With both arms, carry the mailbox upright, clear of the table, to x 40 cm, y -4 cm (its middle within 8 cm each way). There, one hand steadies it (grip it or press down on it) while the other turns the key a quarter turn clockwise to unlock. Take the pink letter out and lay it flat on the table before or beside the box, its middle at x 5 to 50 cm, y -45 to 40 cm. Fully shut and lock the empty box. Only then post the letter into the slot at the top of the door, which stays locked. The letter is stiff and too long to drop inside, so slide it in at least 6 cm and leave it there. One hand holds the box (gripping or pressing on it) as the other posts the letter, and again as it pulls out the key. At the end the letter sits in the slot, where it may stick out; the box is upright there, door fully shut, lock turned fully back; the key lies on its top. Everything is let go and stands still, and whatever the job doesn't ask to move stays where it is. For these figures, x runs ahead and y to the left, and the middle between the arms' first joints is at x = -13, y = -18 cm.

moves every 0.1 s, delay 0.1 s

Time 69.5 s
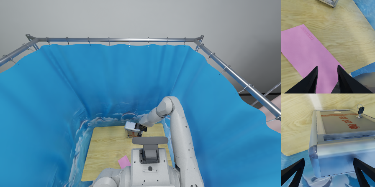C546 R508788389489597523404484521089e558637360 L474840293543544578583447484035e397737199

R500503494 L503505471506473463500e529516487
R500503494 L503505474507475463494
R500503494 L495505483509470461494e561523473
R500503494 L500506476509468457495e576524469
R500503494 L502508470509465452500e585524471
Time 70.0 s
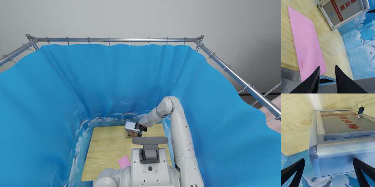C546 R508788389489597523404484521089e558637360 L475841282529516594545411501028e414743190

R500503494 L501509470508467455500e579522478
R500503494 L499509473508468460500e570521485
R500503494 L498507481506476473500e550515491
R500503494 L500505490504487486500e529509497
R500503494 L503502499501497497500
